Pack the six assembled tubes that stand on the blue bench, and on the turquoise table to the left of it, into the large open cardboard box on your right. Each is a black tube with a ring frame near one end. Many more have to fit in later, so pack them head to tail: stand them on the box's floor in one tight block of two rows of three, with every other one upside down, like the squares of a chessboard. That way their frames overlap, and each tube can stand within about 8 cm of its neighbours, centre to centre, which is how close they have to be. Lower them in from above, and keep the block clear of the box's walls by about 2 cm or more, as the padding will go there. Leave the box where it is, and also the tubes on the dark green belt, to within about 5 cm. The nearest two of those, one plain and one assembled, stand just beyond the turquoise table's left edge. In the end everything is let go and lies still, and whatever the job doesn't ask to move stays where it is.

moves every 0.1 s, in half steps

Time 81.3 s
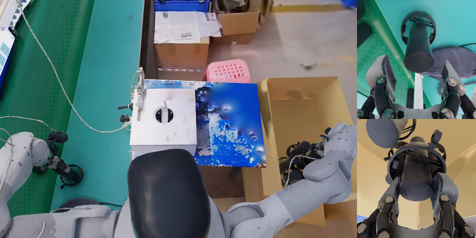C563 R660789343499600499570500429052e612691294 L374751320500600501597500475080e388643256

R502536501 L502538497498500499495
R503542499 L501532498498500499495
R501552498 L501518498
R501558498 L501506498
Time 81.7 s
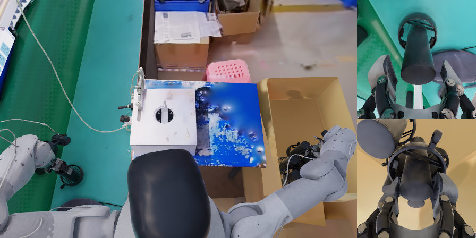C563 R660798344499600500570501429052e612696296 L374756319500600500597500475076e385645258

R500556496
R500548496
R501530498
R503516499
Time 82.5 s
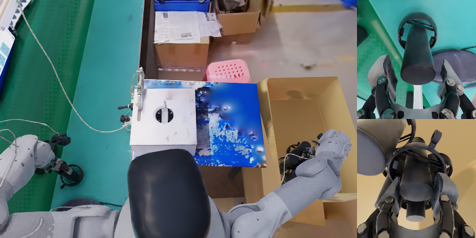C563 R660806344499600499570500429052e612702298 L374756319500600500597500475076e385645258

R501502498500500500514 L500500500500500500460
R501502498500500500511 L500500500500500500460
R501502498500500500508 L500500500500500500467
L500500500500500500479
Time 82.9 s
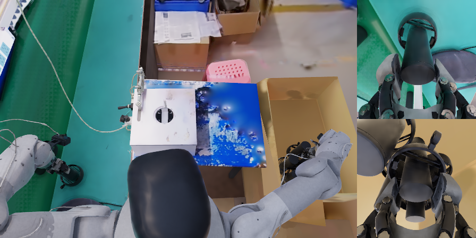C563 R660807343499600499570500429062e612702298 L374756319500600500597500475052e385645258

L500500500500500500479
L500500500500500500479
R500484500 L500486500
R500470500 L500472500
R500444500 L504448505
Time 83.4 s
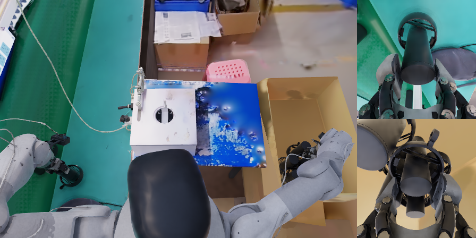C563 R660803343499600499570500429062e612699297 L375752319501600499597499475052e387644257

R500428500 L512434507501500498490
R481406505506496506500 L550432517495500488490
R463394504511494513500 L584436523491498479490
R428392505519490527505e515440417 L610448529490498473490
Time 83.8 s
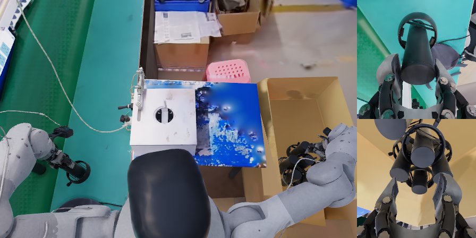C563 R655785343492600503572508431063e613688289 L388740321513599494596486478052e391641257

R405398505526484535505e519452403 L621456530489498471490
R382408509531482543509 L628464530487498467490
R380412505531482543506 L628468530488498465490
R378416504532484541509 L628470530489498464490
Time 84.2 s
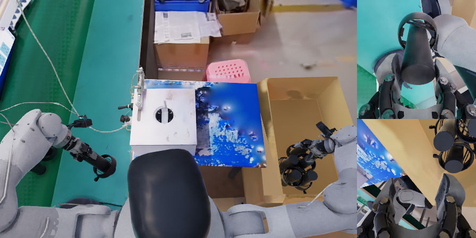C563 R632766344463591520573542446072e616681271 L414732327538592486590460483052e391641265

R377420501532484541506 L630470531488498461490e499506557
R376420498532484541509 L632470532486498460490e499510562
R378420499530484540506 L628472530486498460490
R378420495530484540500 L630472531487496458490
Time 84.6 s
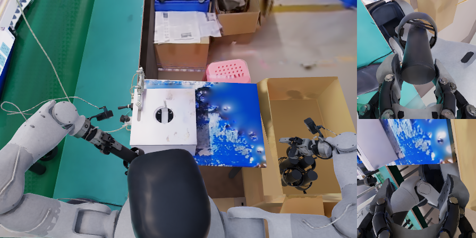C563 R607750345435569533560572466081e616679259 L441726333563575480575434491052e390644277

R379418493530484540500 L632472532488496456490
R382416488530482540500 L633472530488496456490
R383414486531480543500 L632472527487496458490
R384412482530476547500 L632472527485496457490
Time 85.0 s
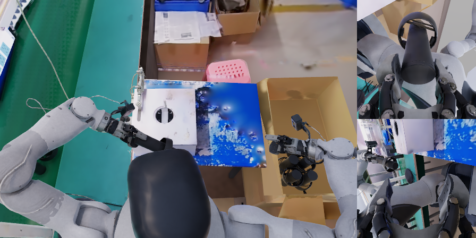C563 R583732343414538535537592491081e617682251 L468719339584550478551414501052e390649291

R386412478530474547500 L634474528485496457490e512544580
R386414478529474546500 L634476528485496457490e519548584
R386414478527474545500 L635472526485496457490
R392440487519480532500 L621476523488496461490
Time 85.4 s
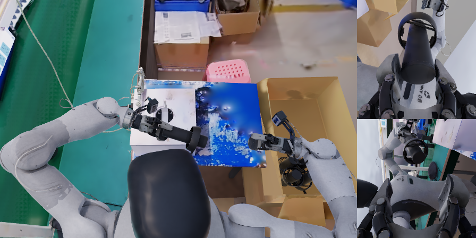C563 R561716340403503523506599514081e619690251 L494714346596520478523403512052e395658307

R400462498512488519500 L609478519488496465490
R426482501507494508500 L575486513491498476490
R449494501 L549490507495500485490
R477500500 L522494506500498493490
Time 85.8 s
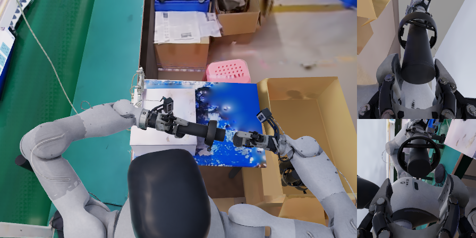C563 R548712340402496520500598518081e621693253 L508711348598504479508402517052e401664315

R490500497 L508496502
hold
hold
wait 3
R489502503
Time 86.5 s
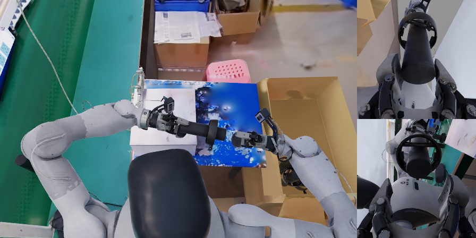C563 R547712340402496520500598518081e621694254 L508711348598504480507402517052e401664316

R478504506
R453502510
R435500513499498502500
R443496507501496503495
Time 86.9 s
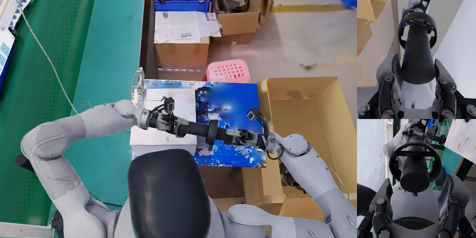C563 R538713343402497520500598518081e622698257 L508711348598504480507402517052e401664316

R460494502501496503495
R480496502499498502460
R494498499500500500460
R500500500500500500467
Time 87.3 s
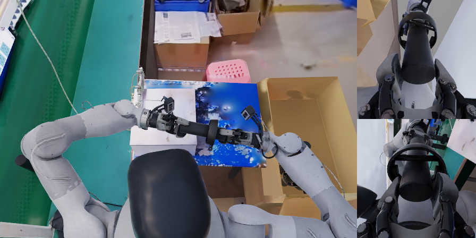C563 R534712343402496519499598518053e622701259 L508711348598504480507402517052e401664316

R500500500500500500480
R500500500500500500480
R500500500500500500480
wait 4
L500500500500500500514
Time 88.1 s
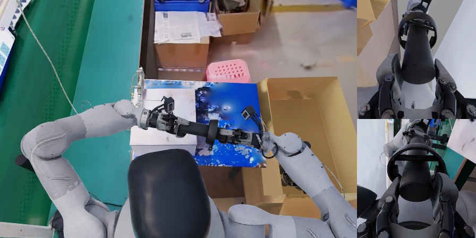C563 R534712343402496519499598518052e622701259 L508711348598504480507402517053e401664316

L500500500500500500510
L500500500500500500507
hold
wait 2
R514500496 L493502500
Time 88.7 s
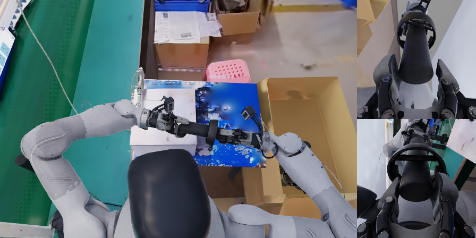C563 R534712343402496519499598517052e622700258 L508711348598503480507402517061e400664316

R528500495 L485502503
R565506496499504495490 L467500506
R591508494496506491490 L455500511
R618520508486514476490 L443498516
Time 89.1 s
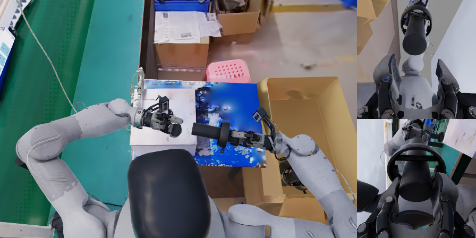C563 R548714341402502521505599514052e620692254 L501710349598503479507402517061e397665314

R632528518478520466490 L440498516
R638528528472526456490 L439498518500500500510
R636532532469528450490e469428501 L442498517500500500510
R633530533470528448490e469428514 L458500513500498500517
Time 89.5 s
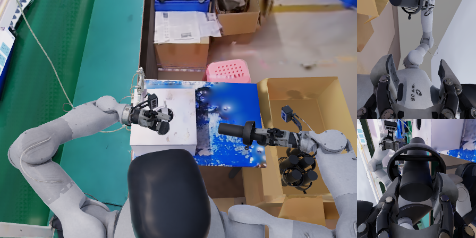C563 R575721346413536533535593491052e615679252 L490710352598503479507402517071e392666311

R633532533468528447490 L473502507500498500512
R632532532468528447490 L487500502500500500508
R632530532468528447490 L494500503
R630536531465528448490
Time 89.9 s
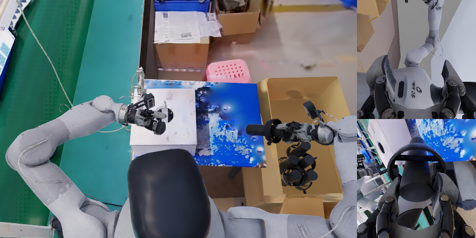C563 R601728352440572535561569461052e609668260 L488710353598503479507402517081e390667310

R628540530465528448490 Le490508497
R623548531462526450490 Le489510499
R620554532459526451490
R615570533458524453490
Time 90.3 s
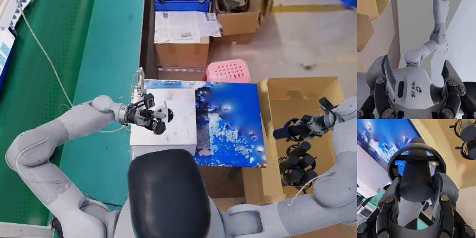C563 R626738358475595520569532435052e603664280 L487710353598503479507402517081e389668310

R609580535457524455490e476546634
R582590526466518467490
R554594522476512477490
R529572510486506488490
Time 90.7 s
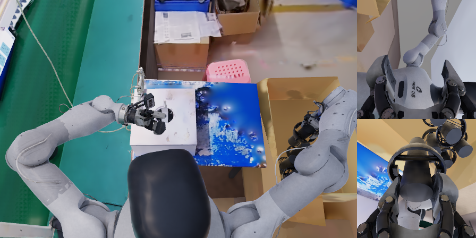C563 R641755363497600501564503423052e600674299 L487710353598503479507402517081e389668310

R510548503494502494490
R503520502
R500506500
hold
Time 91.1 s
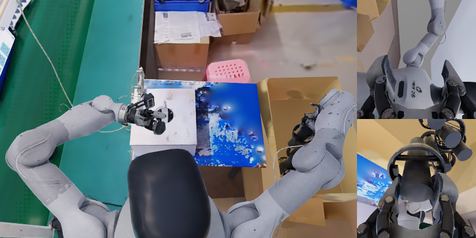C563 R641759363498600499564500423052e600676301 L487710353598503479507402517081e389668310

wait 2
R502512501
R502526501
R501562498
R502588497
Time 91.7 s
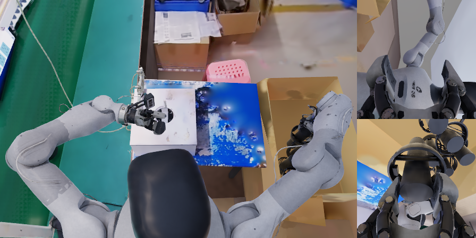C563 R642767364499600500564501423052e601679303 L487710353598503479507402517081e389668310

R499604495
R498608496
R498588496
R500566496e514540503
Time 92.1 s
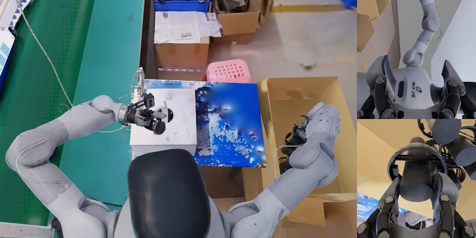C563 R642785363499600499564500423052e603688306 L487710353598503479507402517081e389668310

R503544499e513530498
R499536502
R500538500
R501542498
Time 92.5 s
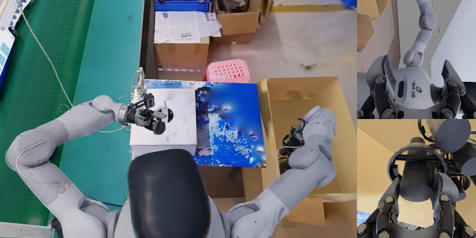C563 R642793364498600499564501423052e604694306 L487710353598503479507402517081e389668310

R502554497
R501560498
R500556496
R502548497
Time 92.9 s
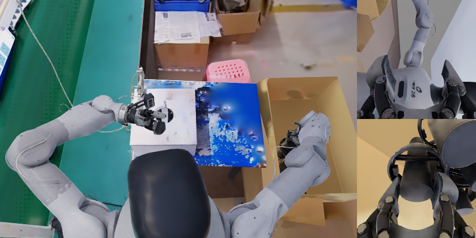C563 R642804363498600499564501423052e604700308 L487710353598503479507402517081e389668310

R503530499
R503518499
R502506501
hold
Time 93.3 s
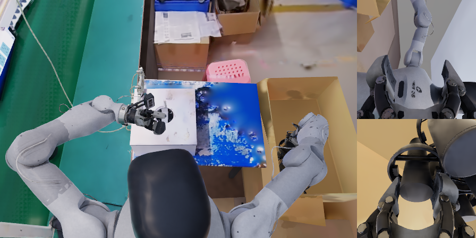C563 R642807363498600499564500423052e604703309 L487710353598503479507402517081e389668310

hold
hold
R500502500500500500514
R500502500500500500511
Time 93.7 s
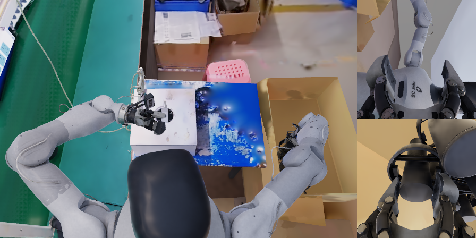C563 R642807363498600499564500423058e604703309 L487710353598503479507402517081e389668310

R500500500500500500508
hold
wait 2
R500486500
R500472500
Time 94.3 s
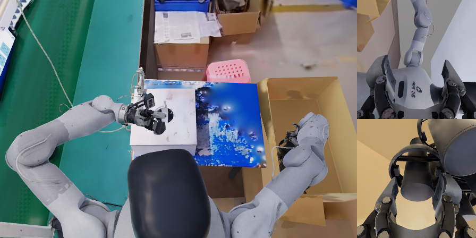C563 R642805364498600499564501423062e604701309 L487710353598503479507402517081e389668310

R501448498
R499432497
R506416490507500492500
R510410478512500486500
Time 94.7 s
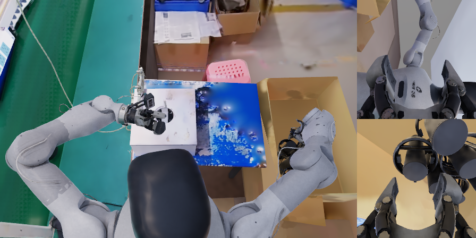C563 R643791362503600502564499423062e606690302 L487710353598503479507402517081e389668310

R513408461520500481510e535406386
R518410453523500476510e533418367
R505434464520500486517
R500456477512500491512
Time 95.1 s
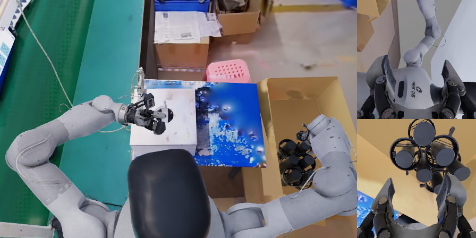C563 R647776355517597515564500423078e610676283 L487710353598503479507402517081e389668310

R502484485505500496507
R500494493
hold
hold
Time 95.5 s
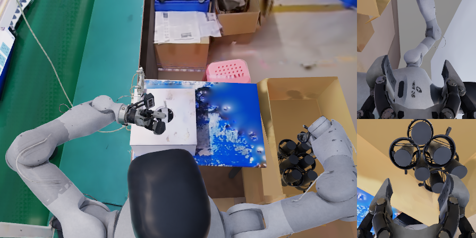C563 R647775354518597516564501423081e610674280 L487710353598503479507402517081e389668310

hold
hold
hold
hold
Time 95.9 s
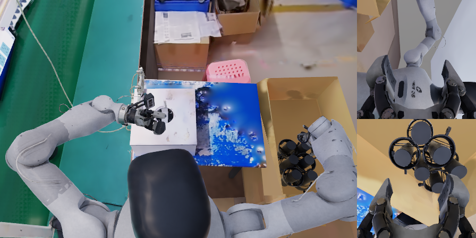C563 R647775354518597516564501423081e610674280 L487710353598503479507402517081e389668310

hold
hold
hold
hold
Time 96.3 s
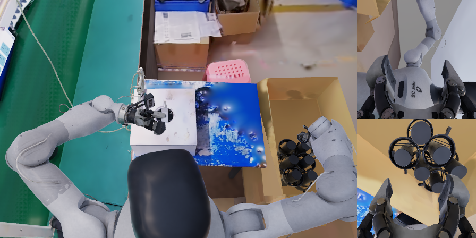C563 R647775354518597516564501423081e610674280 L487710353598503479507402517081e389668310

hold
hold
hold
hold
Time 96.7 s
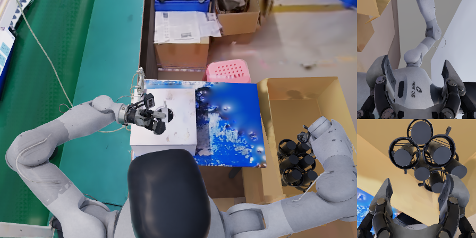C563 R647775354518597516564501423081e610674280 L487710353598503479507402517081e389668310

done
